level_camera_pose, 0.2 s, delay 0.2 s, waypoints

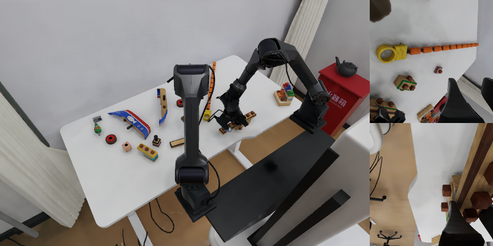R 263 879 748, 37 90 25, -56 0 83, 31. L 79 735 848, 23 75 62, -10 -62 78, 37. Camera 932, 0 77 64, 100 0 0
R566720437537590525444500583031 L520684462523575562490438578037

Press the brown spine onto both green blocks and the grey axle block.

R568710452539589525445501584000 L520684462523575562490439578036
